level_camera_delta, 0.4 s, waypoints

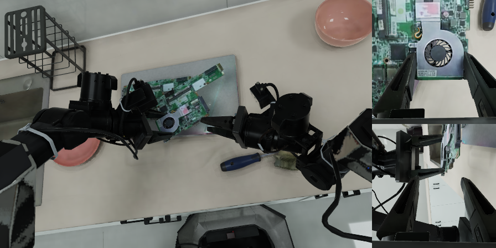R -52 568 199, -94 19 28, 18 98 -6, 43. L -162 587 214, 64 74 20, 42 -12 -90, 51. Camera 720, -17 93 34, 98 18 0

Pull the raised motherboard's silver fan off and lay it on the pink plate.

R445518513499500502499 L495495502501504499459
